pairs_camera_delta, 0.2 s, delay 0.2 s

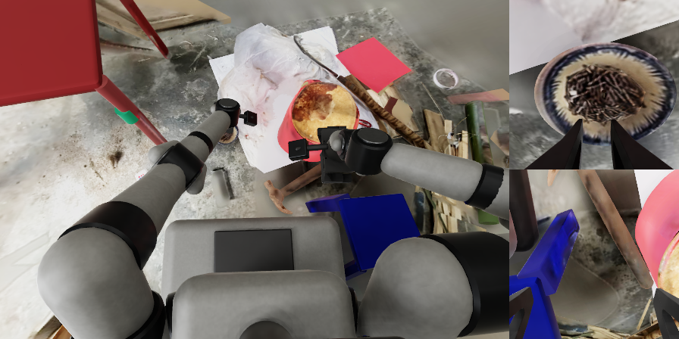R 183 -17 713, -1 30 95, -2 -95 30, 89. L -115 -144 994, -17 28 94, 1 96 -28, 21. Camera 937, 3 -32 -95

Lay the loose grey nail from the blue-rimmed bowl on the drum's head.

R: grip=-1 | L: position x=+10 y=+10 z=+15 rotation rx=-0.6 ry=+1.3 rz=+0.4 grip=-1
